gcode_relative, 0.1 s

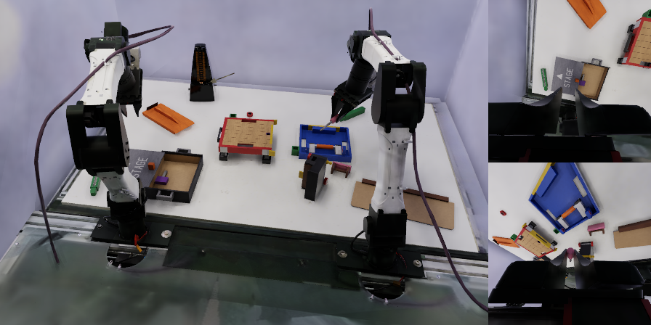R 386 -195 158, 20 14 -97, -61 -76 -23, 14. L 233 359 225, 56 11 -82, 20 -98 0, 27. Camera -714 -79 863, 77 11 -63, 14 -99 0

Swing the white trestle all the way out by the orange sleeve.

T1 G91 G1 X2.4 Y-13.0 Z-3.0 A0.8 B1.0 C-4.0 S0.0
T2 G91 G1 X0.0 Y0.0 Z0.0 A0.0 B0.0 C0.0 S26.7
